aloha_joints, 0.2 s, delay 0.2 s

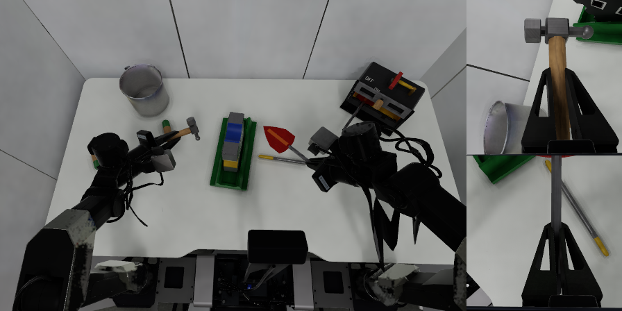R joints 33 88 -74 37 10 -12, 264 -126 178, 43 48 -77, 75 -66 1, 8. L joints -3 84 -33 -30 -37 66, 337 213 165, 71 -63 -30, -58 -28 -77, 15. Camera 8 42 824, 39 3 -92, 3 -100 -2
[-0.060, 1.466, -0.578, -0.532, -0.646, 1.158, 0.15, 0.574, 1.532, -1.291, 0.646, 0.170, -0.216, 0.08]

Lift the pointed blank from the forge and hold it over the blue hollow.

[-0.193, 1.503, -0.669, -0.594, -0.593, 1.367, 0.00, 0.492, 1.782, -1.584, 0.804, 0.402, -0.547, 0.00]
